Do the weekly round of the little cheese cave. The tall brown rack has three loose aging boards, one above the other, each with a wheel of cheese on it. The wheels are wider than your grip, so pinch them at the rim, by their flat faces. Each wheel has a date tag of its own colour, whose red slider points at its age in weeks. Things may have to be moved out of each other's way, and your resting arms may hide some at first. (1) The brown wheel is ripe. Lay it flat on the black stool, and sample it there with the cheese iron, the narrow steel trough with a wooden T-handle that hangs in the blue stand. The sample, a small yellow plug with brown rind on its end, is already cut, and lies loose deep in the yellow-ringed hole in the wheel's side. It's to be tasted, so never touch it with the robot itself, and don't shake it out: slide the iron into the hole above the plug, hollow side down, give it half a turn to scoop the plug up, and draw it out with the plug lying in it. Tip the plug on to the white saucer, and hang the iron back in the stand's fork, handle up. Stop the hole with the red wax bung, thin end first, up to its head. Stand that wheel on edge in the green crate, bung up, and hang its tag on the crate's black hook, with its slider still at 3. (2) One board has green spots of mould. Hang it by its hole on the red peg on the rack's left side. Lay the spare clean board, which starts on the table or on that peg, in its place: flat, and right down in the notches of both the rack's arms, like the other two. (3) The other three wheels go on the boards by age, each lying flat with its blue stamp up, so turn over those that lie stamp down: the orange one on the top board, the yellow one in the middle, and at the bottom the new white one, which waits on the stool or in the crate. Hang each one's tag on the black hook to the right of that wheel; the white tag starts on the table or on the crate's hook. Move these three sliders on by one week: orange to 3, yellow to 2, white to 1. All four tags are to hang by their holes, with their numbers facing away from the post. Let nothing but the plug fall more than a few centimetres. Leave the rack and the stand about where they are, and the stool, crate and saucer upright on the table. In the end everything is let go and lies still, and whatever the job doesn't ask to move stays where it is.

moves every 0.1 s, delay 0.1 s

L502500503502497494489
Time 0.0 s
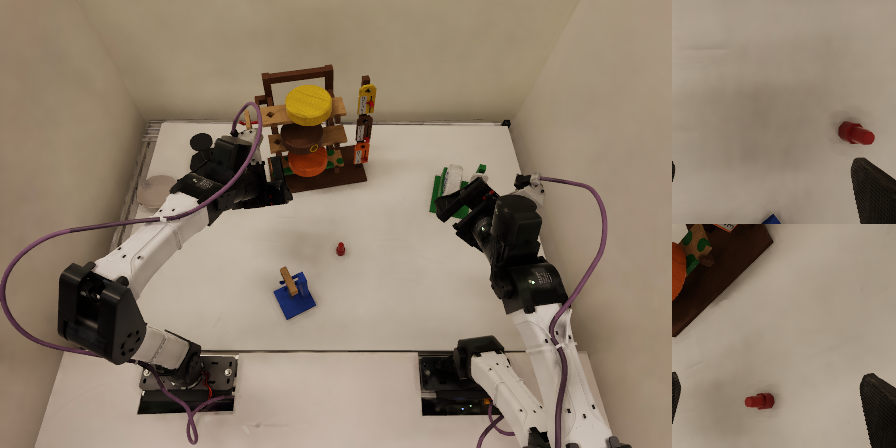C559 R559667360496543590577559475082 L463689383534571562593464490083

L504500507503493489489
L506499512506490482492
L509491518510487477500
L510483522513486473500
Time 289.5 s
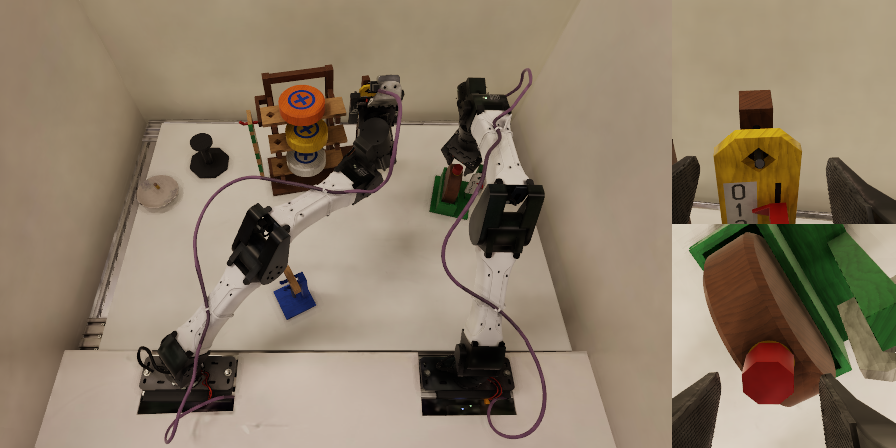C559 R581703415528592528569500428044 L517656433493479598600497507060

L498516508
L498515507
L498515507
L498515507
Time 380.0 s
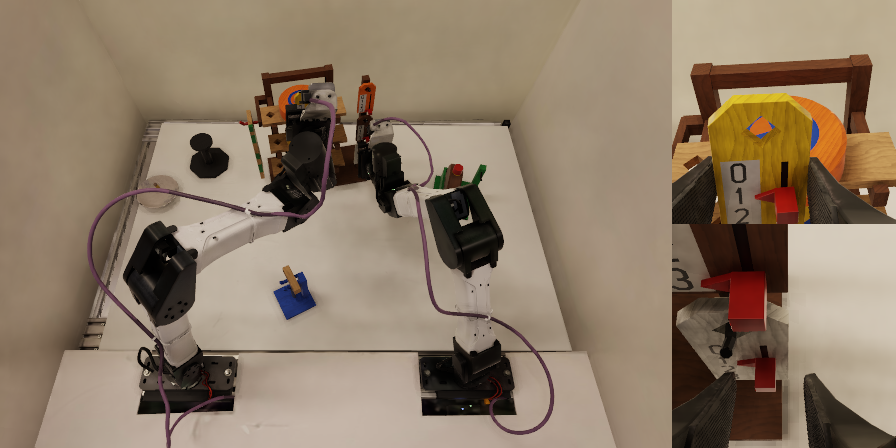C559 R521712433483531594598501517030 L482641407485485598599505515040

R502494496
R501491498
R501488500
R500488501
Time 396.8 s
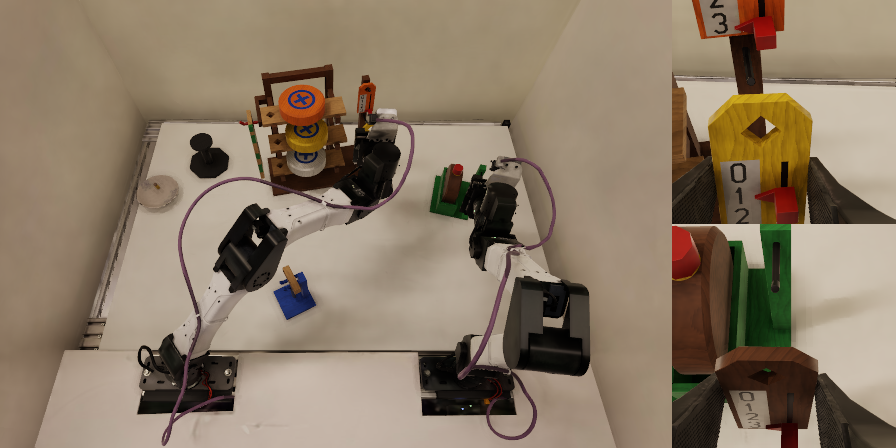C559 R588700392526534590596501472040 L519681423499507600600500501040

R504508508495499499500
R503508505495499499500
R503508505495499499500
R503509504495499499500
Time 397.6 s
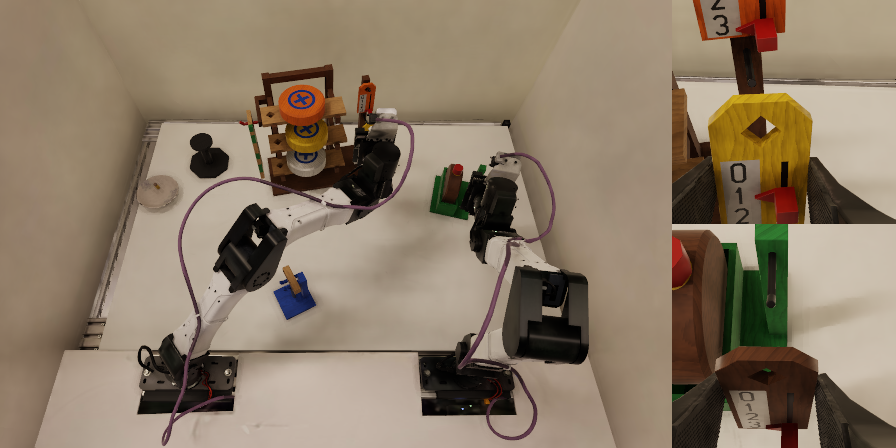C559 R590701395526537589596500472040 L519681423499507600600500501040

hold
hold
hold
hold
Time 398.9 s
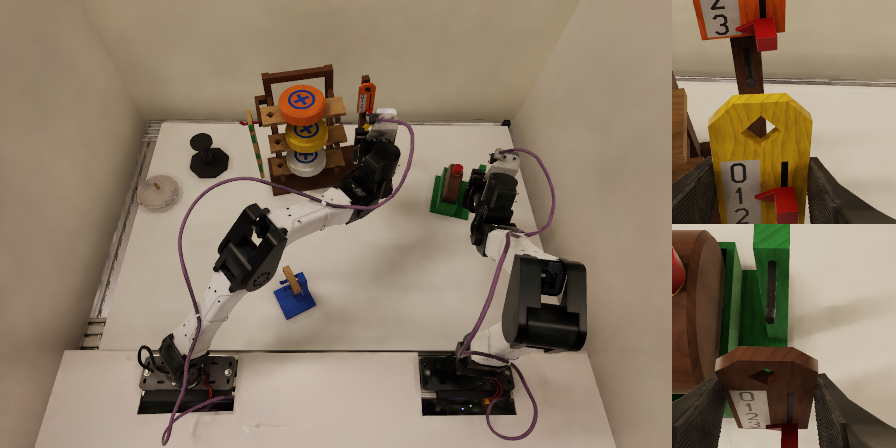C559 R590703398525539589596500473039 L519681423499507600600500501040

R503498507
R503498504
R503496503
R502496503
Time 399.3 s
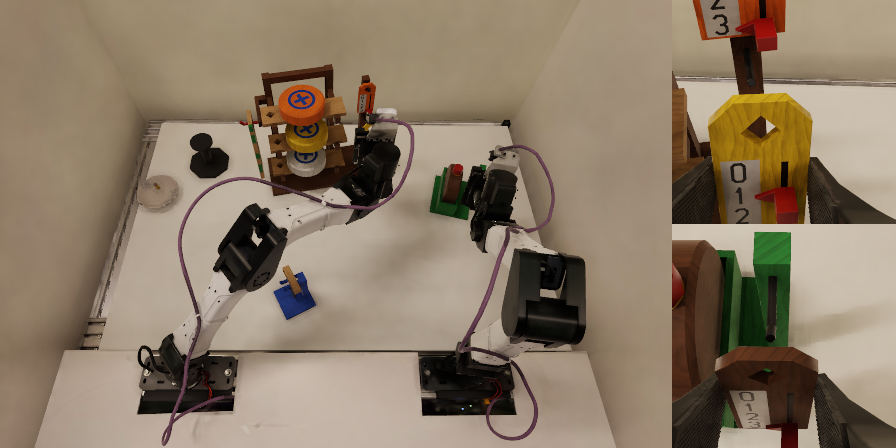C559 R591703399525540588596500473039 L519681423499507600600500501040

R502496503
R502496503
R502496503
R502497502
R501498501
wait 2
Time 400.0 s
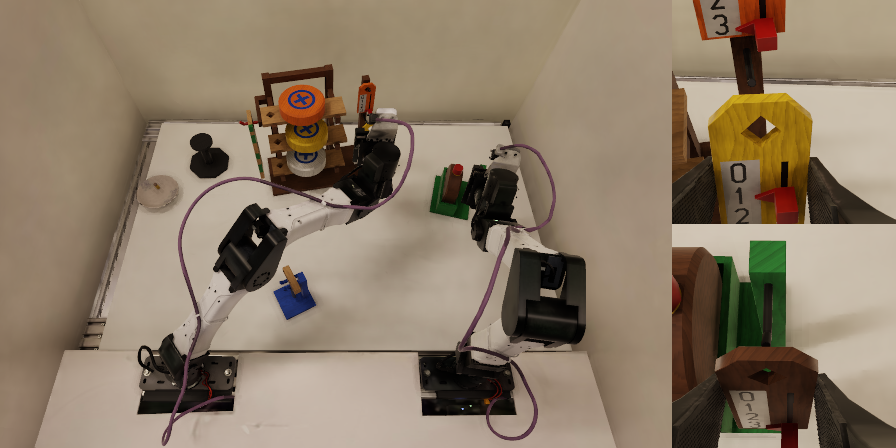C559 R591703400525539589596500473039 L519681423499507600600500501040

hold
hold
hold
hold
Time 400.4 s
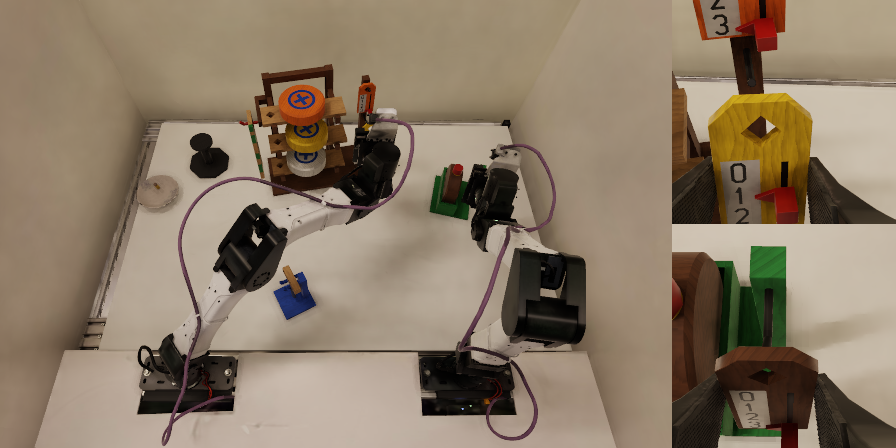C559 R591702400525538589596500473039 L519681423499507600600500501040

hold
R501502502499500500490
R501504505
R501504505
R502503506498501500490
R502501507
R502500508
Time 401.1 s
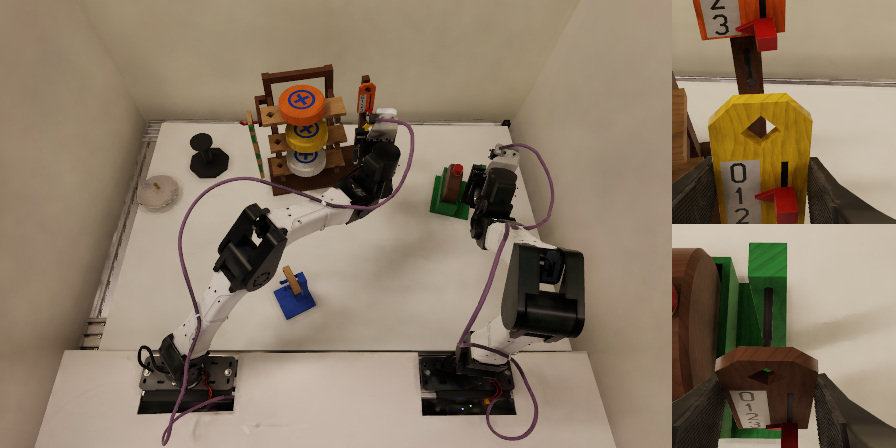C559 R592704402525540588596500473039 L519681423499507600600500501040

R503505507
R503507506
R503504508498501500490
R503501506
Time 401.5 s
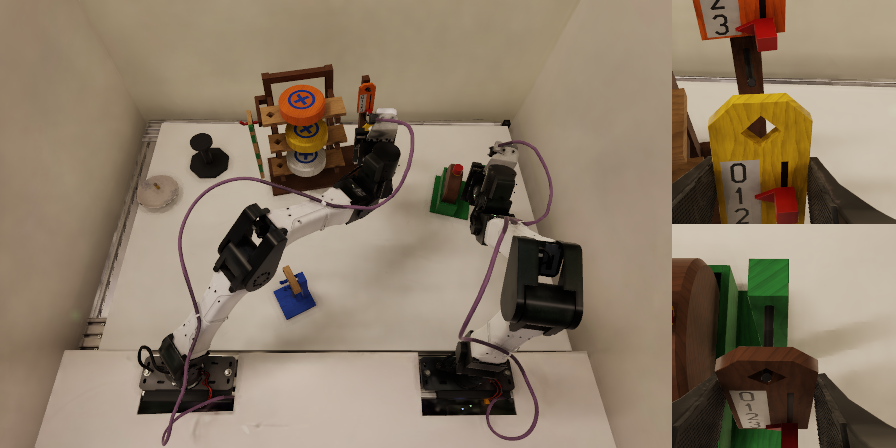C559 R592706404525541588596500473039 L519681423499507600600500501040

R503500506
R503503505
R502504504
R502503502
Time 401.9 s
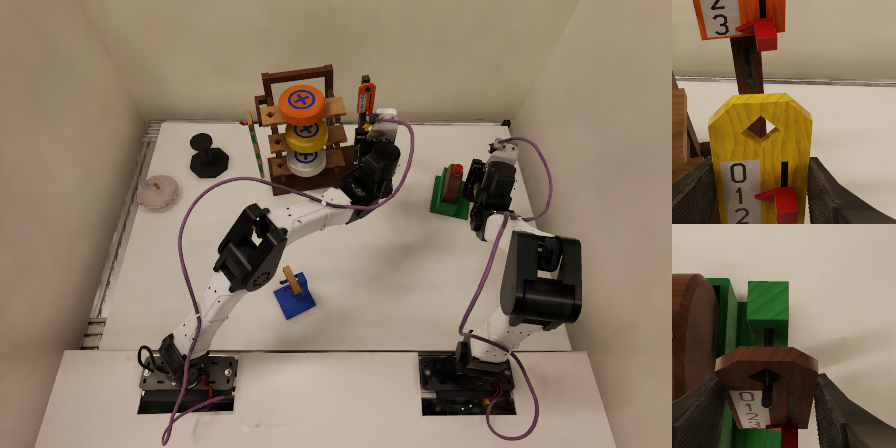C559 R593706406525541588596500472039 L519681423499507600600500501040

hold
hold
hold
R501500500499501500514
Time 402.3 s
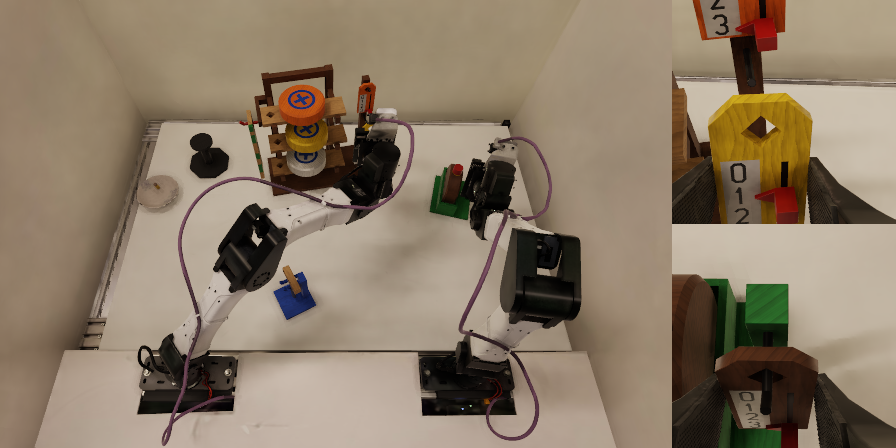C559 R593706406525541588596500472039 L519681423499507600600500501040

R501500500499501500512
R501500499499501500510
R501503498
R500504497
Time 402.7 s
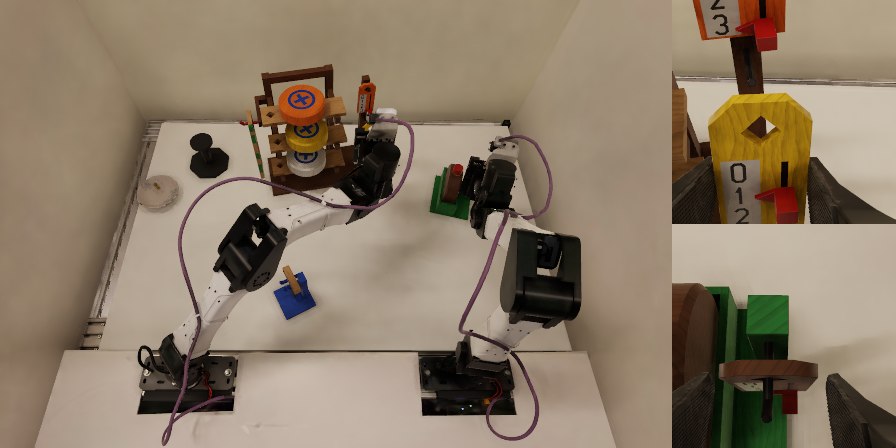C559 R593705407525540588596500472051 L519681423499507600600500501040

R500504497
R500503498
R500502499
hold
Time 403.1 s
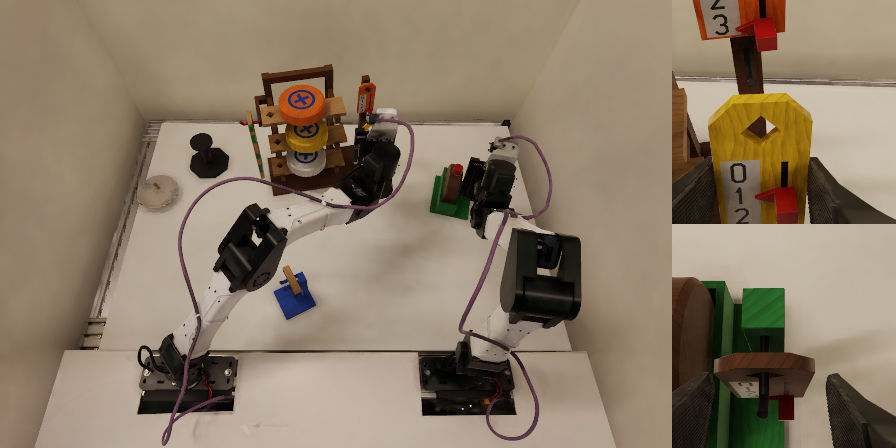C559 R593706406526541587596499472051 L519681423499507600600500501040

hold
hold
hold
hold
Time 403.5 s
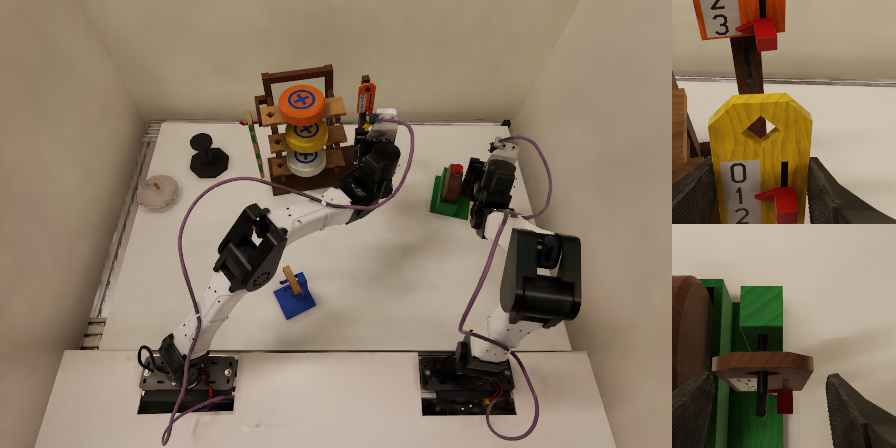C559 R593706406526542587596499471051 L519681423499507600600500501040

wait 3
L499501504501499499490
L498501508
L498501511502498499490
L497501510
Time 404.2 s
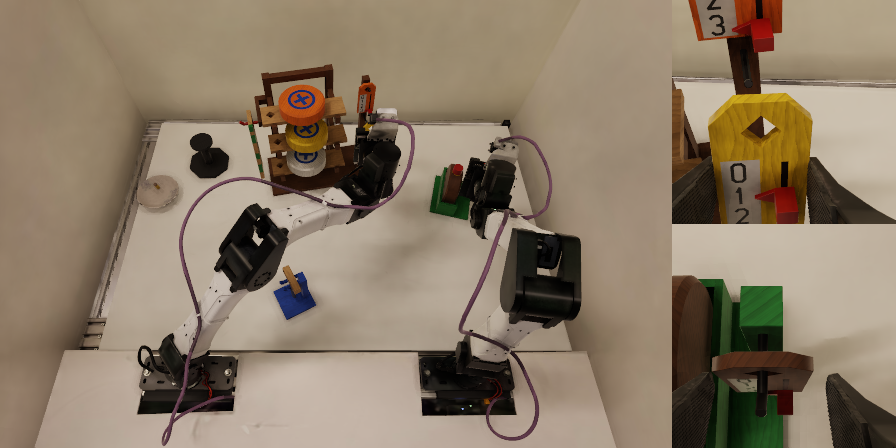C559 R593706406526542587596499471051 L520681423499506600600500501040

L495500510
L494499510501498499490
L494497511502498498490
L495498511502498498490
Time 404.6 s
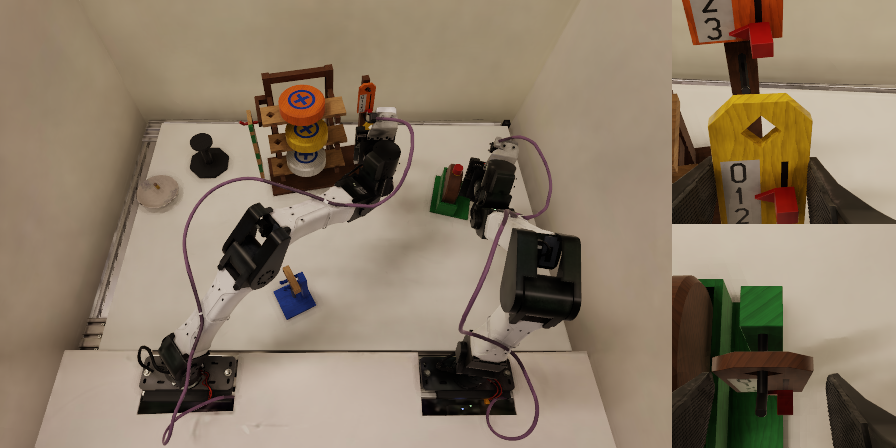C559 R593706406526542587596499471051 L520682426498506600600499503040

L495500508
L496500506
L497499503
L497497503
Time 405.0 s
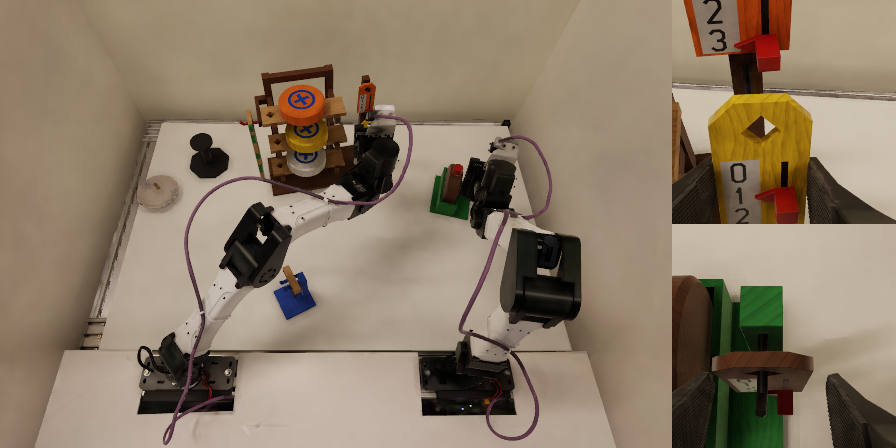C559 R593706406526542587596499471051 L519683427497505600600498504040

L497497503
L497497503
L498497502
L498498502
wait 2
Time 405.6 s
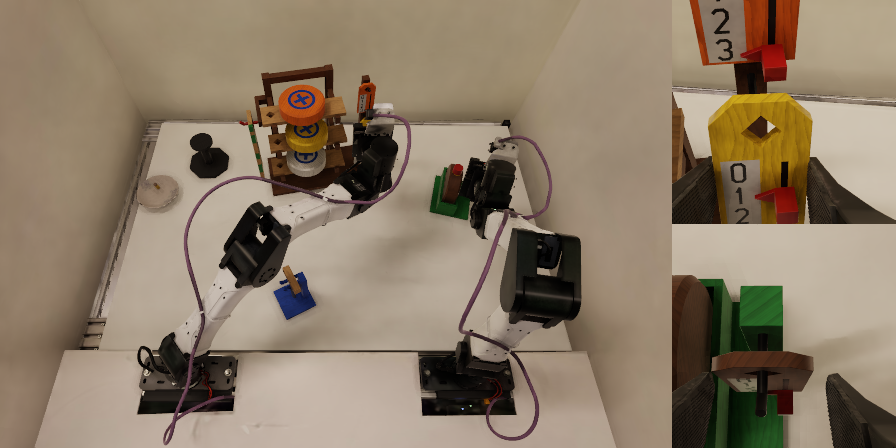C559 R593706406526542587596499471051 L518682428496505600600497504040

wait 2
L500502502
L499504505500499501490
L498504505
L497505506
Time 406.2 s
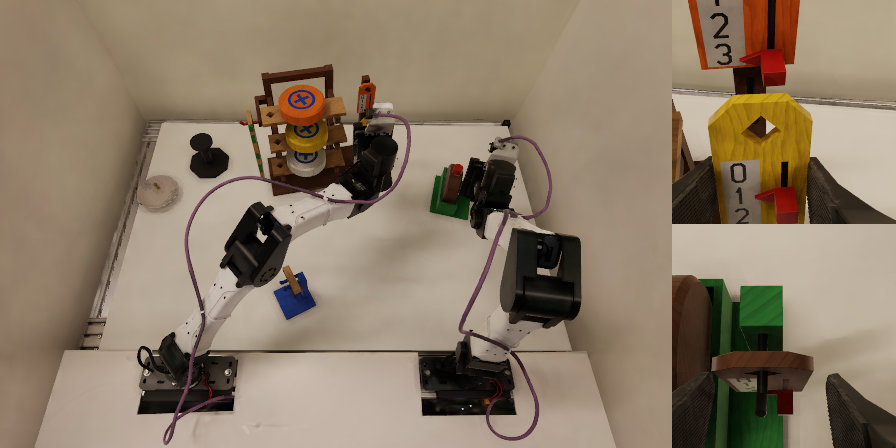C559 R593706406526542587596499471051 L518682429496504600600497504040

L497506506500499501490
L497505507
L498505507500499500490
L498505508
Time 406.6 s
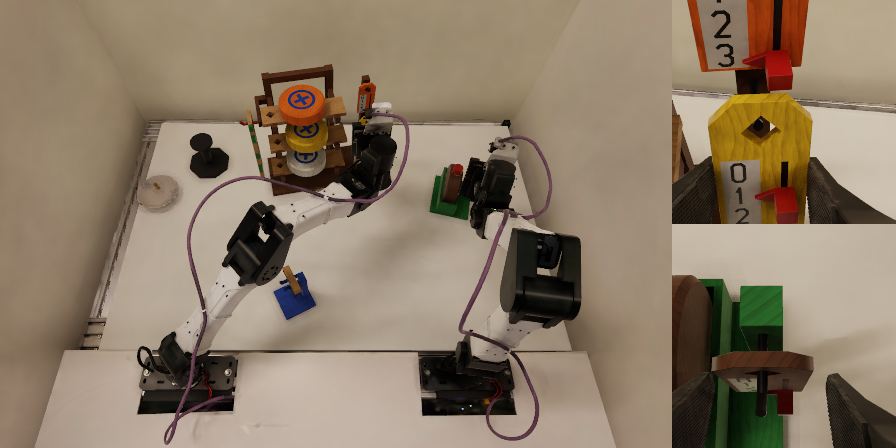C559 R593706406526542587596499471051 L518684431495504600600497506040

L498503508500498500490
L498503505
L498504505
L498504505500499500490
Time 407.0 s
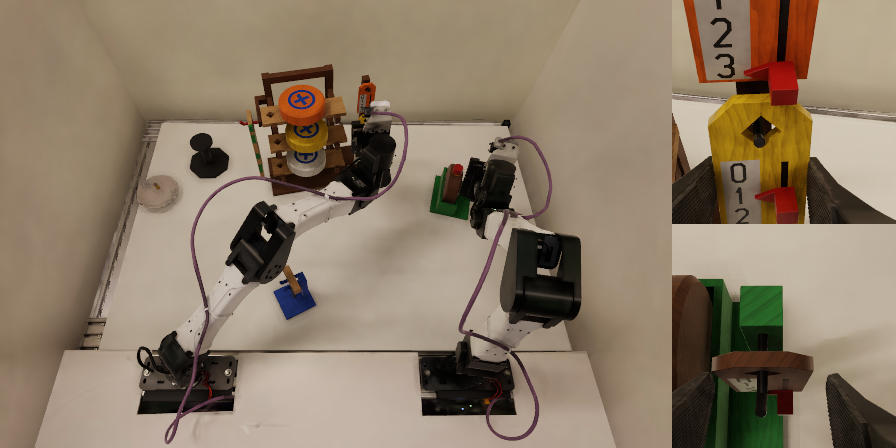C559 R593706406526542587596499471051 L517685433493503600600495507040

L498503504
L498504503
L499503501
hold
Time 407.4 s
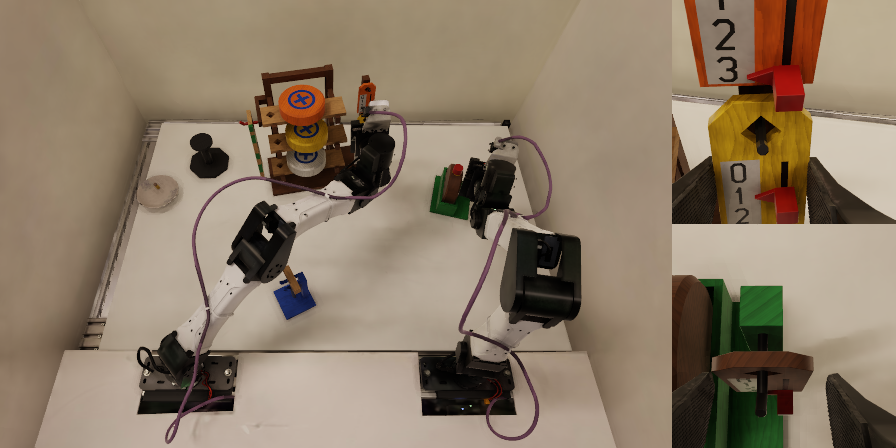C559 R593706406526542587596499471051 L517685435492503600600495508040

hold
hold
L500501499499500501517
L500501499499500501517
L500501499499500501515
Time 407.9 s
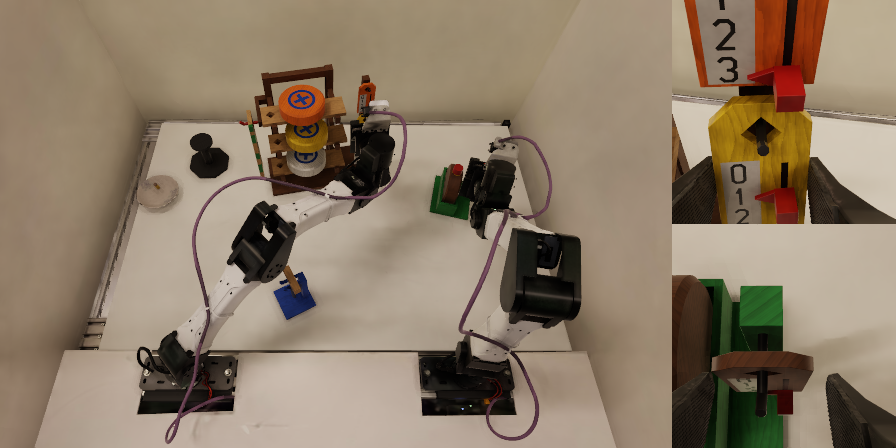C559 R593706406526542587596499471051 L517685435492503600600495508054

hold
hold
hold
hold
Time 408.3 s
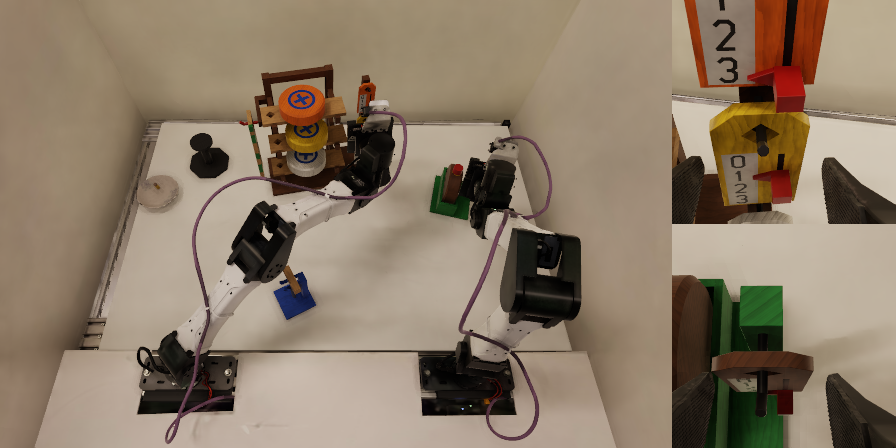C559 R593706406526542587596499471051 L517685435492503600600495508055

hold
hold
hold
hold
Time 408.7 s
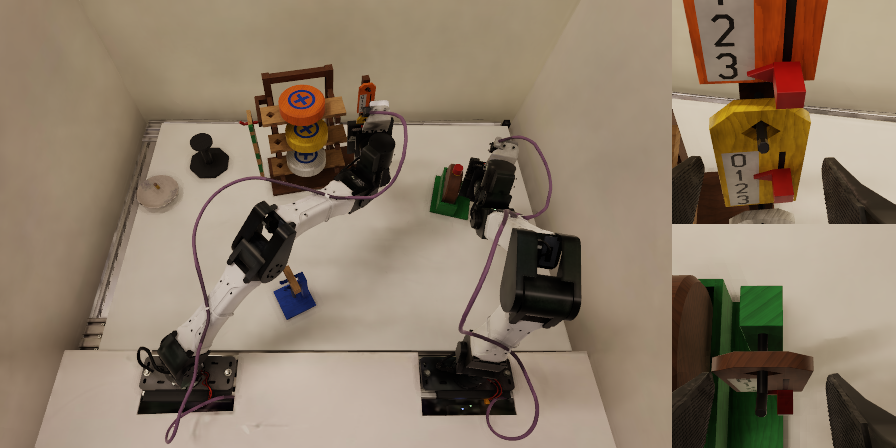C559 R593706406526542587596499471051 L517686435492503600600496508055

hold
L501498500
hold
L501498500
hold
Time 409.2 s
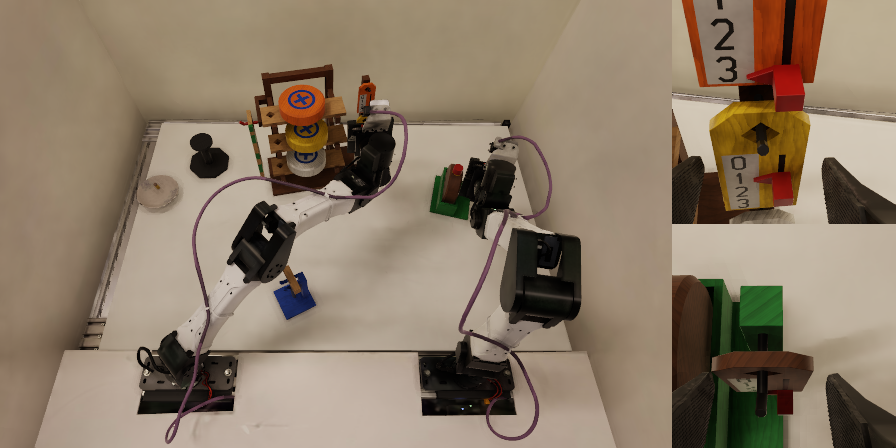C559 R593706406526542587596499471051 L517685435492503600600496508055

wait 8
L502502494499501501500
L503502489498502502500
L506502485498503502500
L506499483498503502500
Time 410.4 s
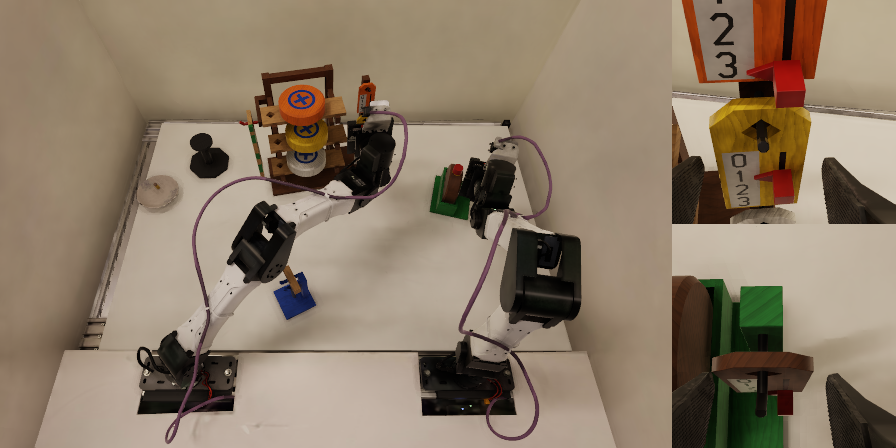C559 R593706406526542587596499471051 L517687434492504600600497508055

L508487488501502499476
L509478494503502496476
L504476499504501495483
L502478503504500495500
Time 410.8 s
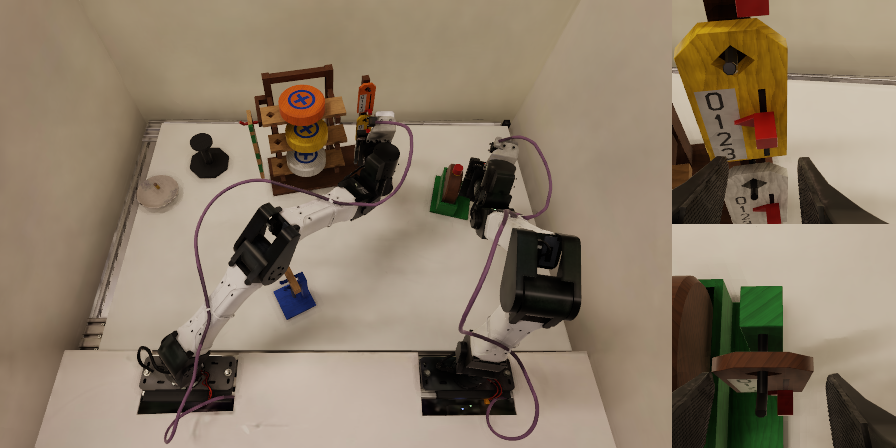C559 R593706406526542587596499471051 L519692431494507600600501506032

L499482504504499496500
L498488505503499497500
L498497506
L497502506
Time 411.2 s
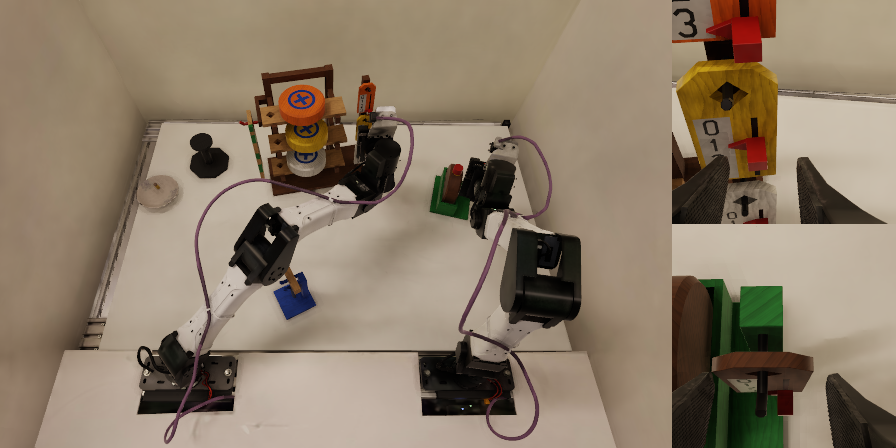C559 R593706406526542587596499471051 L520688432495505600600498505032

L497503506
L496503505
L496500505
L495499505
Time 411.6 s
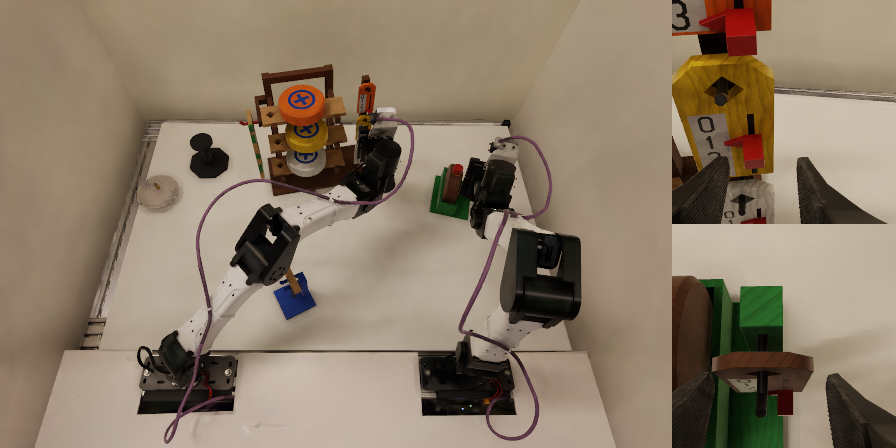C559 R593706406526542587596499471051 L521689432495505600600498505032

L495498505
L496498505
L496498504
L498498503
L500498501
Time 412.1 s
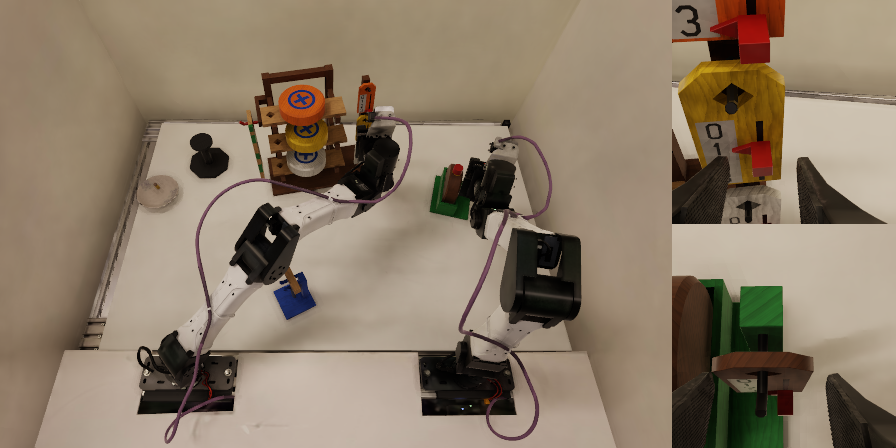C559 R593706406526542587596499471051 L519689433494505600600498506032

L501498500
hold
hold
hold
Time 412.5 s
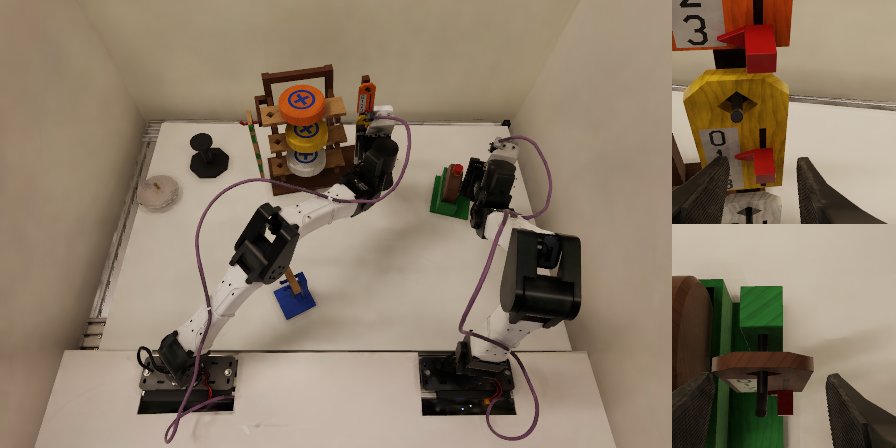C559 R593706406526542587596499471051 L519688434494504600600496507032

hold
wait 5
L501501499499500500468
L501501499499500500468
L501501499500500500481
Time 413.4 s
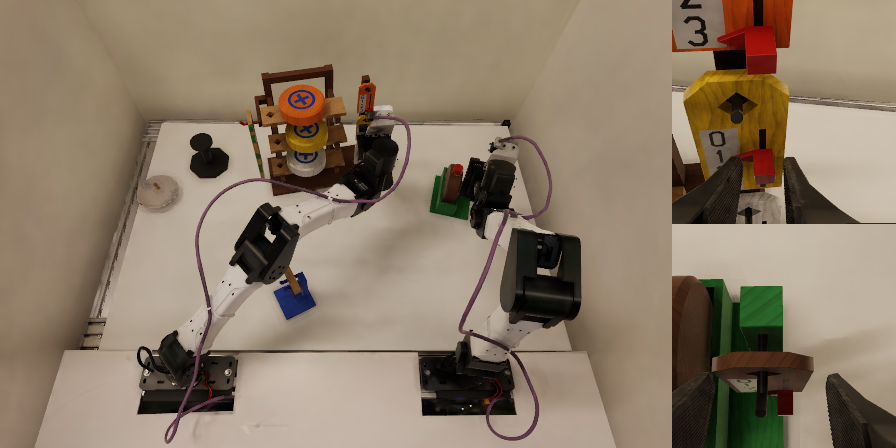C559 R593706406526542587596499471051 L519688434494504600600496506014

L501501499499500501493
L501501499499500501493
L501501499499500500493
hold
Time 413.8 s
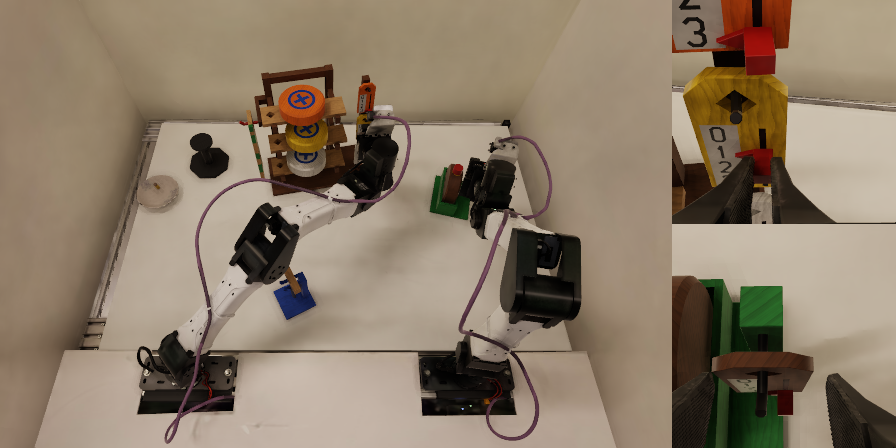C559 R593706406526542587596499471051 L519688434494504600600497506008

hold
hold
hold
L500503500
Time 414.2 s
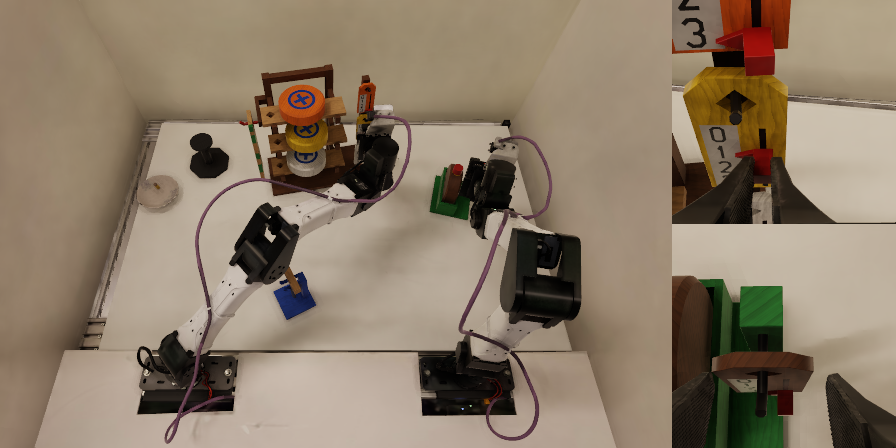C559 R593706406526542587596499471051 L519688434494504600600497506008

L500504500
L500506500500500501493
L500507500
L500509500499500502493
L500510500
L500511500
L500512500
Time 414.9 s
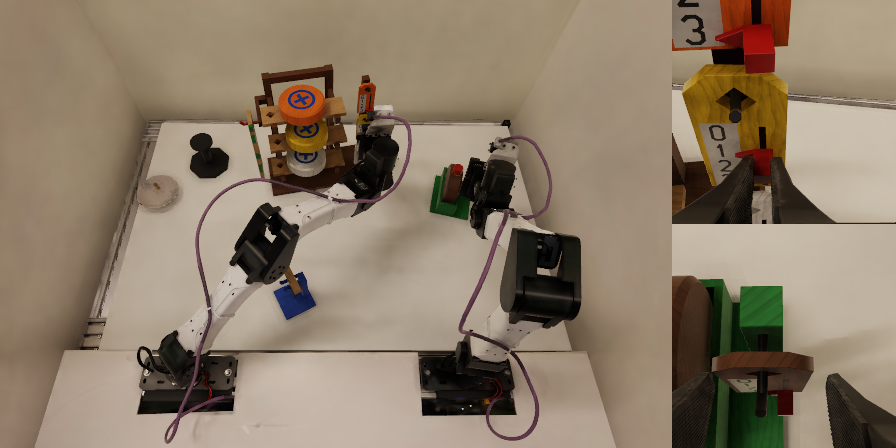C559 R593706406526542587596499471051 L519689434494504600600497507008

L500511500
L500510500
L500509500
L500508500
